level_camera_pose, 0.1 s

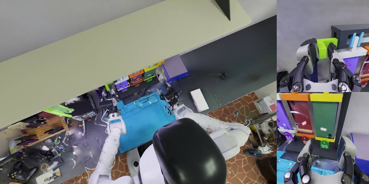R 146 1014 320, -58 0 81, 81 -1 58, 60. L -178 903 277, -22 -26 94, 97 0 23, 22. Camera 1228, 0 96 27, 100 0 0
R536754330442500581581499558060 L455726319478474594597500523022

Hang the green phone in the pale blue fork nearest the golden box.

R536753330442500581581499558060 L456726320478474594597500523040
